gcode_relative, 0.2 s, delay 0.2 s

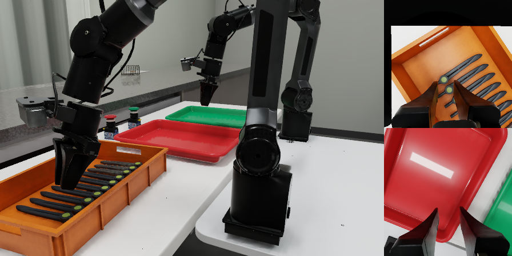R 249 -111 126, 16 8 -98, 43 -90 0, 31. L 289 405 79, 16 31 -94, 88 -48 -1, 26. Camera -89 745 293, 39 -88 -27, -91 -41 0

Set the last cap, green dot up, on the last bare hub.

T1 G91 G1 X0.0 Y0.0 Z0.0 A0.0 B0.0 C0.0 S30.6
T2 G91 G1 X-4.3 Y-11.5 Z12.7 A-0.3 B-0.6 C-7.8 S60.0
